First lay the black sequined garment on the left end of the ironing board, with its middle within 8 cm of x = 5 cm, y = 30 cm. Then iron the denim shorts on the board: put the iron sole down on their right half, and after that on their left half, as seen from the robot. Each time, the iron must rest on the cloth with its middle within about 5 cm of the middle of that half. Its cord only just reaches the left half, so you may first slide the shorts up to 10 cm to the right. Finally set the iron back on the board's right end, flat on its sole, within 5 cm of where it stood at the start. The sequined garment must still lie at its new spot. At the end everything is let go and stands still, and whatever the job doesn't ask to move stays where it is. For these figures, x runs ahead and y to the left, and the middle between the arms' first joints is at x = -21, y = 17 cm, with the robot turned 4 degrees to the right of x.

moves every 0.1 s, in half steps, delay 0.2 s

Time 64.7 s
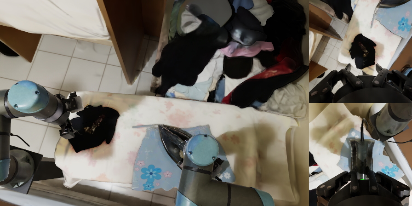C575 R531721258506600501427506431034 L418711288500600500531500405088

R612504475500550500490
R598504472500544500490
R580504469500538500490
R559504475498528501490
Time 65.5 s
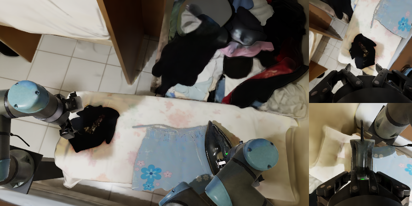C575 R563721252506600498404505473034 L418711288500600500531500405088

hold
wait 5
R513496506
R550488522501506502490
R606480541503514503490
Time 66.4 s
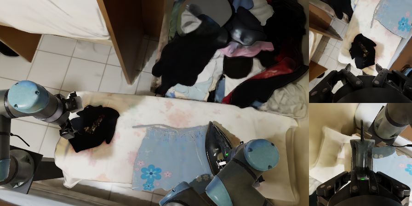C575 R563722252506600497404505474034 L418711288500600500531500405088

R660480551504522505490
R699490546504524505490
R718506533502524506490
R713520516504522505490
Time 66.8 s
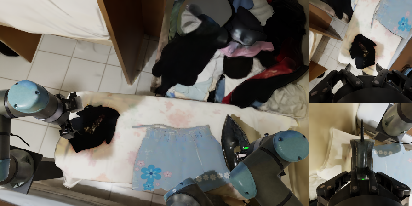C575 R583719258504600498402503483034 L418711288500600500531500405088

R680528500504518505490
R621522493503512503490
R554512496501506502490
R515502499
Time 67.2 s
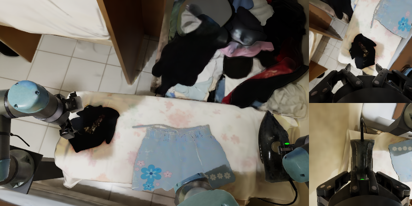C575 R619722261500600500400500496034 L418711288500600500531500405088

hold
hold
hold
R501508502
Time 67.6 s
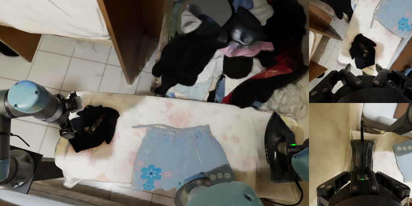C575 R623723260500600500400500498034 L418711288500600500531500405088

R501518502
R501524502
R498522501
R498516501
R498514501
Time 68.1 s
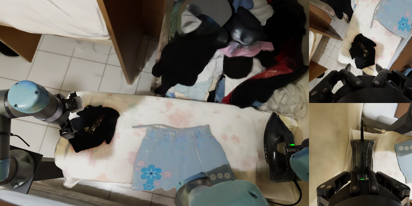C575 R623726260500600500400500498034 L418711288500600500531500405088

R500514500
R500516500
R500516500
R500514500
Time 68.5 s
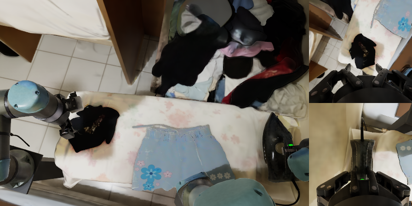C575 R623728260500600500400500498034 L418711288500600500531500405088

R500512500
R500510500
R500508500
R498506501
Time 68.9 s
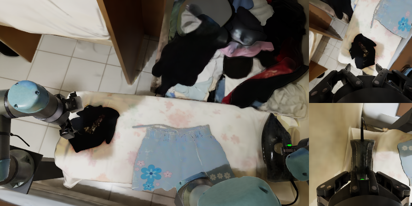C575 R623731260500600500400500498034 L418711288500600500531500405088

R498506501
R500508500
R500508500
R500508500
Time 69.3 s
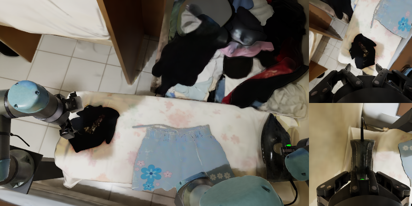C575 R623732260500600500400500498034 L418711288500600500531500405088

R498506501
R500506500
R500504500
R500506500
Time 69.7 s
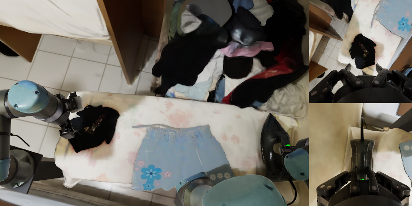C575 R623733260500600500400500498034 L418711288500600500531500405088

R498506501
R498508501
R500506500
R500506500
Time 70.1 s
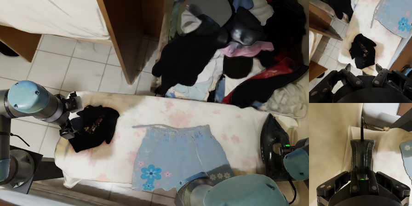C575 R623734260500600500400500498034 L418711288500600500531500405088

R500506500
R498504501
hold
hold
